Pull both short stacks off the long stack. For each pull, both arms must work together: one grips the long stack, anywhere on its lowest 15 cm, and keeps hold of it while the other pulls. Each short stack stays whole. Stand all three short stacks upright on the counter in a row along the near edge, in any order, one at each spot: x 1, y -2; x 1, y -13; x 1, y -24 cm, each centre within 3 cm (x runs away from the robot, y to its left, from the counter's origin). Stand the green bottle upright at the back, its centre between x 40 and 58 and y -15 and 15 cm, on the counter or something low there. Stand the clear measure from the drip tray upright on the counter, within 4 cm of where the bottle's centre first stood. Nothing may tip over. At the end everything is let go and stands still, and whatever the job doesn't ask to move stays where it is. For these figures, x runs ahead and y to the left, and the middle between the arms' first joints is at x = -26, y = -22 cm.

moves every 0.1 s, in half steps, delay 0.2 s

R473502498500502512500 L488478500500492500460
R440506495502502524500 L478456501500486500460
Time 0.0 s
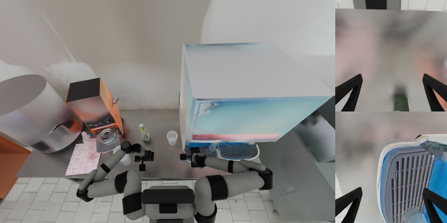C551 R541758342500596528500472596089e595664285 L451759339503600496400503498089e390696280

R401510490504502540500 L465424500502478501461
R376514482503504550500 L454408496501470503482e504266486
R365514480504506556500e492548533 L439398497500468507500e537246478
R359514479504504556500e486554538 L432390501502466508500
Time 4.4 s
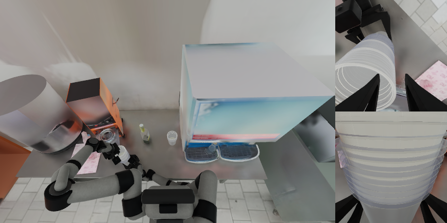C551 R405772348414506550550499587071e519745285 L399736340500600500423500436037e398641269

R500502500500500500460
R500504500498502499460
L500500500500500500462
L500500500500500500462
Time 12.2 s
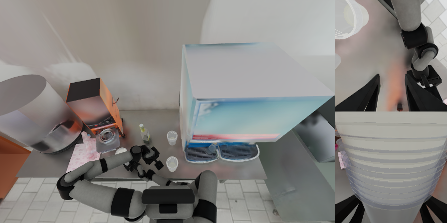C551 R404772348414506550550500586071e518745285 L457734331501600499424500435037e400647272

L367480524503500502500
L368482522
L369482520
L370484519
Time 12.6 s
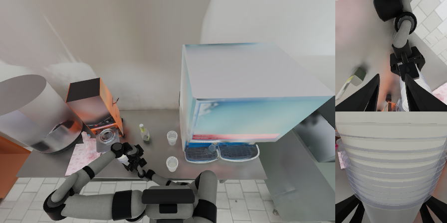C551 R404772348414506550550500586071e518745285 L435731335500600500424500435037e399646262

L373486518499502502500
L374488516
L400490513
L423494508
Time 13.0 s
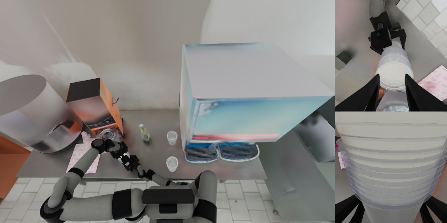C551 R404772348414506550550500586071e518745285 L406727339500600501424500435037e399646260

L463498504
L490500501
hold
hold
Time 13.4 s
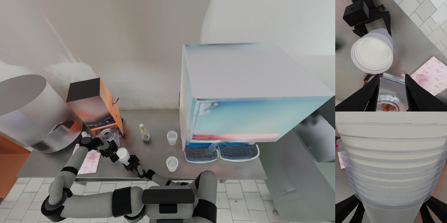C551 R404772348414506550550500586071e518745285 L399726340499600500425500434037e398646261

hold
L502522501
L505544503
L507574500
L509592496
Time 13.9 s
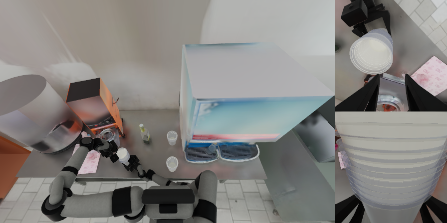C551 R404772348414506550550500586071e518745285 L399731341499600502424500435037e398647264

L506582494
L505560496
L501530498500500500462
L498512499500500500462
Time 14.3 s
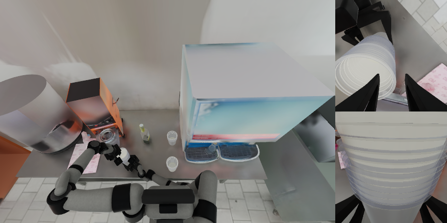C551 R404772348414506550550500586071e518745285 L400744341499600501424500435037e397650267

L497504498500498500476
L501504498498498499495
L501504498
L501504498
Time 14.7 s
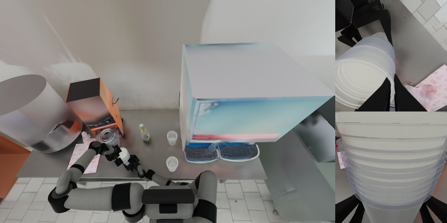C551 R404772348414506550551500586071e518745285 L400745341499600501424500435004e397650268

L504486498
L504470498
L501434498
L501404498
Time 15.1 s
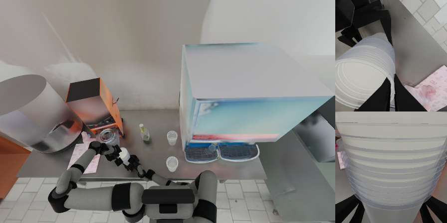C551 R404772348414506550551500586071e518745285 L400744341500600500425500434004e397649267

L499384502
L496380502
L493400503
L493422503
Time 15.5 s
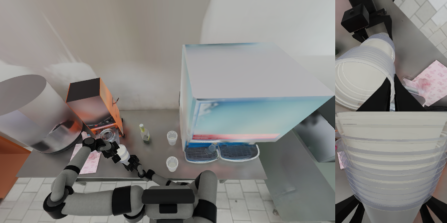C551 R404772348414506550551500586071e518745285 L401725340501600498424500435004e398646263

L491458499
L494480499
L496490500
L496492500
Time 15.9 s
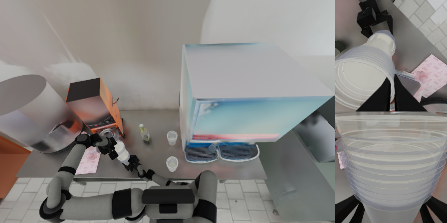C551 R404772348414506550551500586071e518745285 L401717340501600499424500435004e399645260

L496492500
L496492500
L496494500
L497496501
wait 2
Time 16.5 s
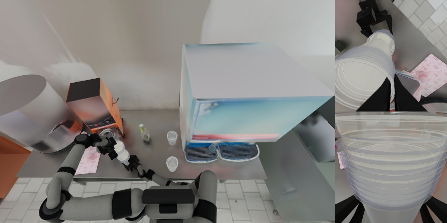C551 R404772348414506550551500586071e518745285 L401716340500600500424500435004e399644259

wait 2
R500498500500500500519
R500498500500500500519
R500498500502500501518
R500494500
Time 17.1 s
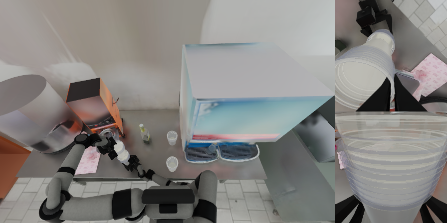C551 R404773348414507550551500586086e518745285 L401716340500600500424500435004e399644259

R500496500
hold
hold
R525492485
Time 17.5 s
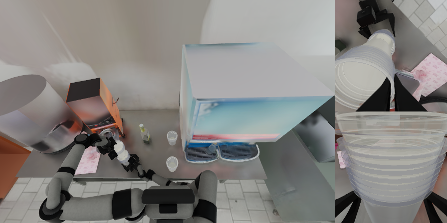C551 R404772348414506550550500586088e520746284 L401716340500600500424500435004e399644259

R551484470
R585478450498500496500
R611476447497500493500
R618456461497500493500e629504458 L527500490
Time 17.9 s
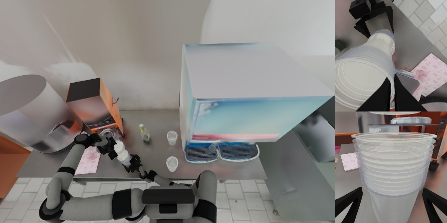C551 R412768343414505550550501586088e529747281 L401716340500600500424500435004e399644259

R617446472494500490500e618492461 L555500482
R612432476494500490500 L599504466500498500496
R610432475494498490500 L616506457
R612440476495498488500 L619528456
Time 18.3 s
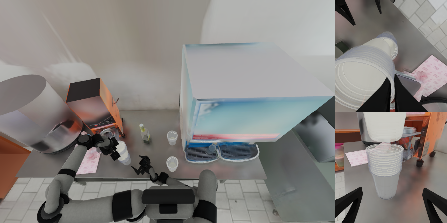C551 R437753337414510551551500586088e556745275 L413716336499600500425500434004e400644255

R616438481497500489500e610446484 L607552461500496500496
R623452485498504487500e614430479 L583592470
R632466490499506486500 L562612478
R634492489501506482500 L539626488
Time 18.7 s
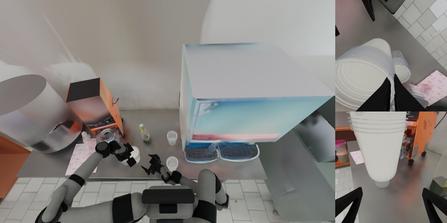C551 R457740334415514551551498586088e575732275 L432724329499600500425500433004e400645253

R644496504508508479500 L536628486
R644496511509510480500 L529614490
R645500507508510482500 L521600492
R645502507509512480500 L511574497
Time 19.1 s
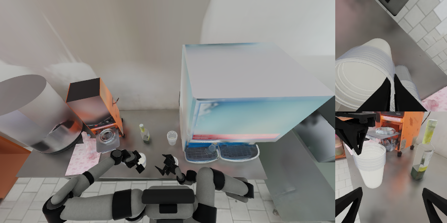C551 R483738332419522554554492584088e595701278 L437748327499600500426499433004e398648262

R643504501509512477500 L504558498
R640504499508510470500 L507530497
R640504499510510464500 L507514497
R640504499513512454500 L505506499
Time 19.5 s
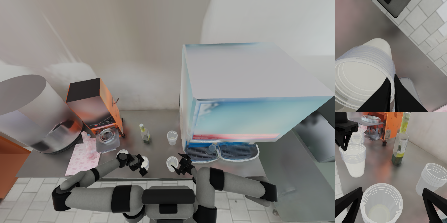C551 R511738333427529562559478578088e600671271 L438758327499600499426499433004e397652270

R644506500515516446500 L504506500
R645504502516518442500e462424426 L503506499
R645502502517518440500e464446420 L503504499
R624494511517512447500e472464434 L502504497
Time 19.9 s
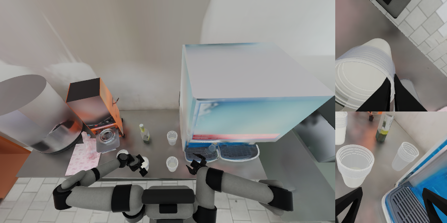C551 R537739332445544571554454570088e595652262 L438758328499600500426499433004e397652270

R596484518517508459500 L502504497
R549492508509504480500 L501504498
R522500499502504492500 L502504497
R504498500 L502502497
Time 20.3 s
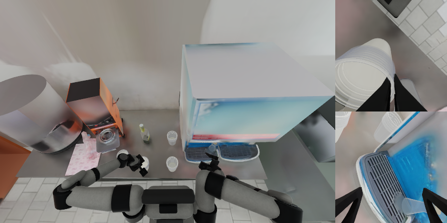C551 R556739333462551578542435563088e591646252 L438759328499600500426500433004e397652270

L500502496
L500504496
L500504496
L500502496
L500502496
L500502496
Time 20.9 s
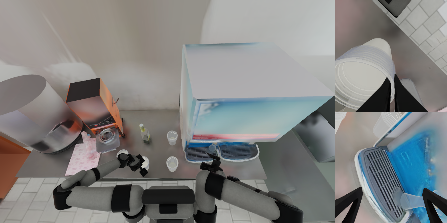C551 R556739333463551578542434562088e591646252 L438759328499600501426500433004e397652270

L500502496
L500502496
L500502496
L500502496
L500502496500498500522
L500502496500498500522
L499502497500500500518
L499496506
L501496505
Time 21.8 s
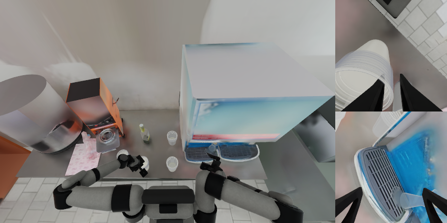C551 R557739333464551578542434562088e591646252 L438760327499600500426499433025e397652270

L500498504
hold
L501468503
L501438503
L517406519500500500513
L529396533500502500513
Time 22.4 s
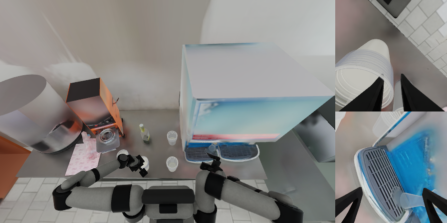C551 R557739333464551578542434562088e591646252 L439755327499600500426500433025e398651269

L561428562500508500508
L585470580497510501500
L602500586496512500500
L598506586496510500500
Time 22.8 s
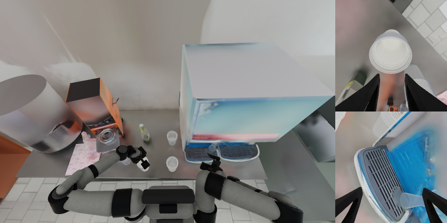C551 R557739333464551578542434562088e591646252 L449739339500600502423501436037e400649274

L601506585496510500500
L601504585496510500500
L603504585496512500500
L603506585496512500500e563562602
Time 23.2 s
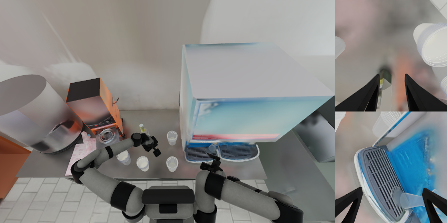C551 R557739333464551578542434562088e591646252 L467739359500600502419501441037e407656298

L602506583496512500500e570564593
L601508581496514500500
L583508563497510501500
L570502551497508501500
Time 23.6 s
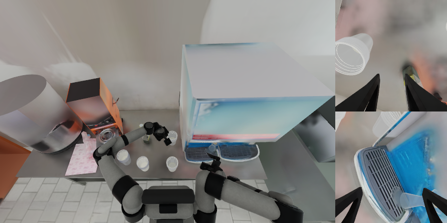C551 R557739333464551578542434562088e591646252 L485739377500600501416500446037e419666315

L539504521497508501500
L515502506
L499504495
L498502496
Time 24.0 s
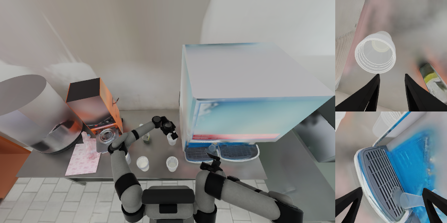C551 R557739333464551578542434562088e591646252 L494739384500600501414501449037e429671323

L500502496
L498502496
hold
hold
hold
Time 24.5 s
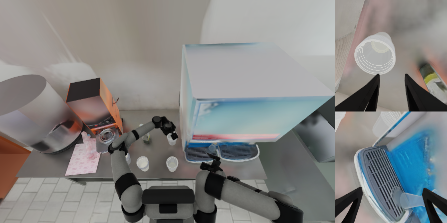C551 R557739333464551578542434562088e591646252 L494740384500600500414500450037e429671323

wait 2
L500524500
L499548502
L500578500
L503594499
L504580498
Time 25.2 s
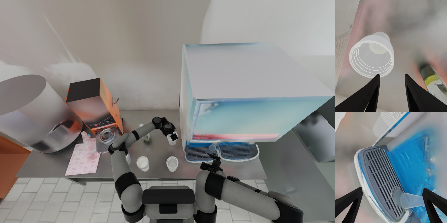C551 R557739333464551578542434562088e591646252 L493747384499600501414500450037e429674323

L507560497
L509528501501500498463
L508508502501500498463
L507500504501500498476
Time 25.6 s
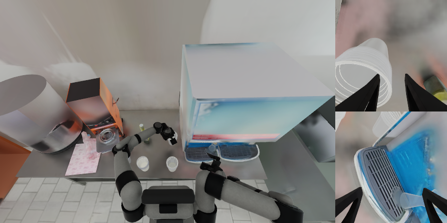C551 R557739333464551578542434562088e591646252 L493760384499600499414499449024e430680324

L504500505
L504498505
L502498504
L502476504
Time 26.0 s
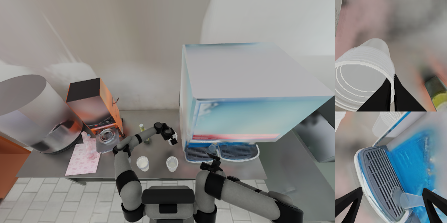C551 R557739333464551578542434562088e591646252 L493758384499600500414499450003e430679324

L502454504
L502440501
L499432502
L499458502
L497480501
L498496499
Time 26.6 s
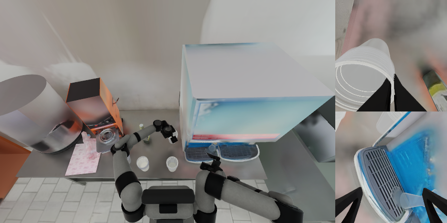C551 R557739333464551578542434562088e591646252 L494749385500600501413500450003e430676324

L499496497
L499498497
L499498497
hold
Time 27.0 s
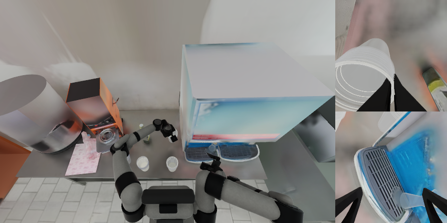C551 R557739333464551578542434562088e591646252 L494749384500600501413500450003e430675324

hold
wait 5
L481498477500496500497
L465498454
L436502423500492500497
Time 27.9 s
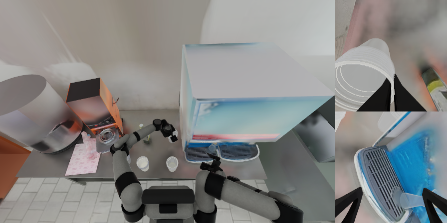C551 R557739333464551578542434562088e591646252 L492748381500600500414500449003e425673320

L420500411502486501497
L416496399502486501497
L419496398502486501497
L432500392503486499497
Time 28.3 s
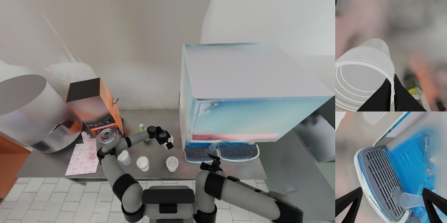C551 R557739333464551578542434562088e591646252 L480748365499600499418499443003e414667311

L442504386501486498497e444468411
L455508383503488499497e454472412
L460512383502486501497
L473536408500490500497
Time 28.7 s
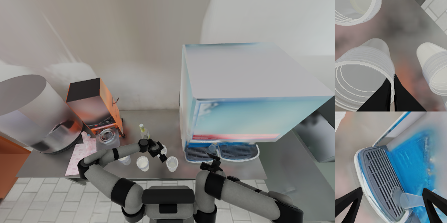C551 R557739333464551578542434562088e591646252 L470748341500600500423500436003e403660295

L484548449504494500497
L491552483
L499548490
L502528504e509504517
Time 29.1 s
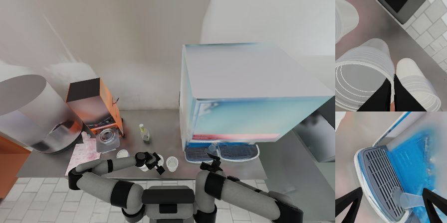C551 R557739333464551578542434562088e591646252 L466757326499600499427498432003e400659288

L501512503e507496509
L501504498
L500504500
L501506498
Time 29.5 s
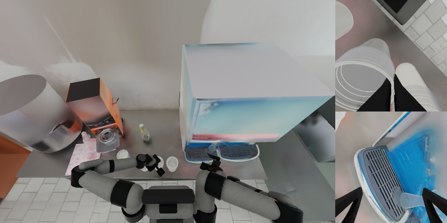C551 R557739333464551578542434562088e591646252 L466759327499600500426499433003e401660289

L501506498
hold
hold
hold
R509494505505490484495 L500502500501500498523
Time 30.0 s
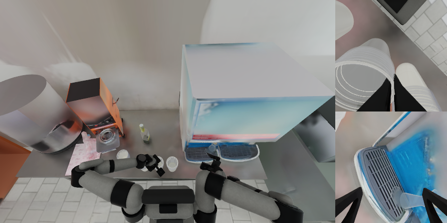C551 R557739333464551578542434562088e590645251 L466759327499600500426499433003e401660289

R515490509509480468495 L500502500501500498523
R529484517513470450500 L499474497500500500518
R534482520515464439500e489498463 L500442500
R541480522518462434500e490502462 L494402515505508503540
R544482524519460432500 L486378536512514503540e505430433
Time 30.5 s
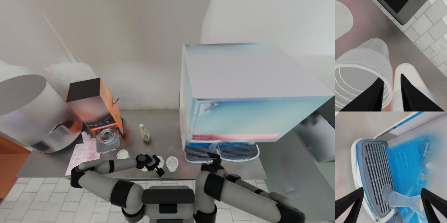C551 R561736335465554576508421560084e589644248 L466756326500600499427499432025e401657286

R537478529518458434500 L468398565524526507532e508440440
R540480523516460433500 L457424588533536510512
R545482522516462433500 L447444601540538512500
R550482522518464434500 L453448600539540509500
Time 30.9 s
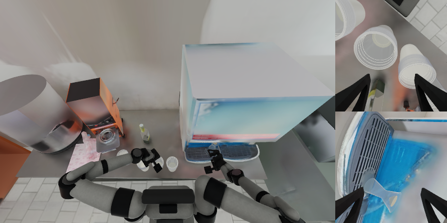C551 R567732339469560574449424540084e588644243 L460737339497599516414505450068e401647277

R550482522519464432500e499508486 L455448599538540511500
R548482521517464431500e499510486 L454448598538540511500
R541480524516462433500 L456448595536542510500
R537478529518460434500 L456448595536540510500
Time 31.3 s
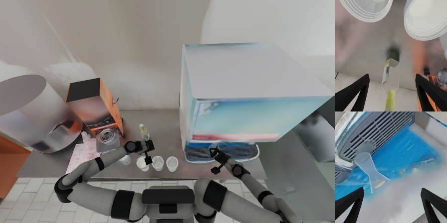C551 R576729342478563575415450517084e587644241 L453729356498592538404508475068e401646275

R542484532518462434500 L456450595536540510500
R541490533517464436500 L458452591535542511500
R522510550512478460500 L464464572527534509500
R506530560506492482500 L476472556521526508500
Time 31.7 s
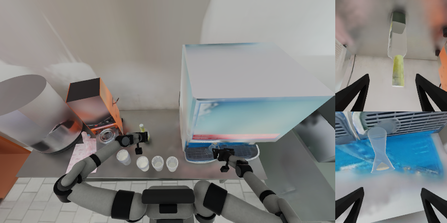C551 R581726347484563576401492486084e588645243 L443719375506579561400504505068e401645276

R498526543 L491484527510514503500
R498514515 L502492508504506500500
R509500505 L504496500
R510500506 L502496501
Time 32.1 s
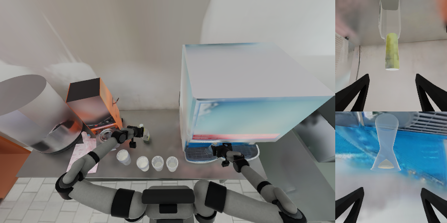C551 R581729354484561577402499481084e591647249 L440716382511574566401500516068e401646277

R510498506 L501494503
R511498504 L501494503
R508500502 L501496503
R504502500
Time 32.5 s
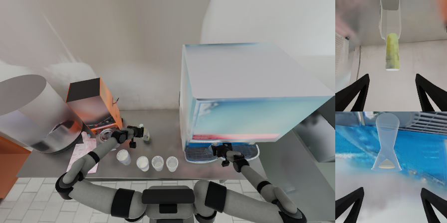C551 R581729355485561578402500481084e591647249 L440716382511574567401500517068e401646277

hold
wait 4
R502500497500510500500 L506518517
R502502492500518500500 L511536532
R498518508501518503500 L517562550
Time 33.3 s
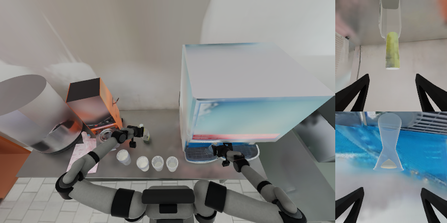C551 R583729355490561579401502487084e591647250 L441717384512573567401500517068e402648281

R492540525498518503500 L516574559
R490548545499510502500 L514562550
R483550548 L513548533
R491536543 L506522517
